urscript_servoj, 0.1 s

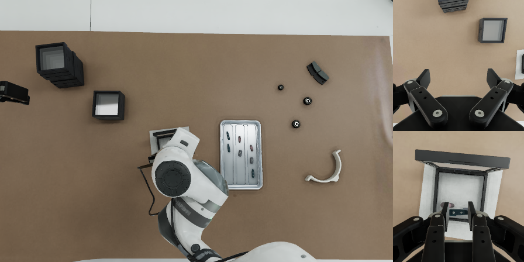R joints 47 22 -2 -110 -10 145 38, 486 67 64, 23 9 -97, 26 -96 -3, 28. L joints 1 0 -3 -97 -1 101 1, 581 421 315, 3 -1 -100, 0 -100 1, 88. Camera 427 7 886, 15 -3 -99, 0 -100 3
servoj([0.8118, 0.3772, -0.0397, -1.9257, -0.1726, 2.5381, 0.6711]) # right
rq_move(173) # right
servoj([0.0165, 0.0021, -0.0588, -1.6914, -0.0118, 1.7560, 0.0164]) # left
rq_move(0) # left

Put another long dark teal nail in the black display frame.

servoj([0.8714, 0.4458, -0.0808, -1.8555, -0.2342, 2.5276, 0.8093]) # right
rq_move(255) # right
